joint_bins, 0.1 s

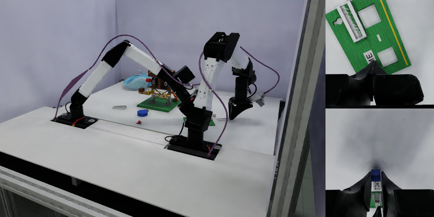R joints -16 113 76 -50 2 45, 334 -381 19, 4 -4 -100, -87 -49 -1, 16. L joints -62 131 99 -18 15 18, 235 -204 22, 6 -66 -75, -100 -9 0, 0. Camera -878 -591 513, 84 41 -36, 44 -90 0

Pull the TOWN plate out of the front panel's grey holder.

128 128 127 130 128 128 1 128 128 130 126 128 128 0
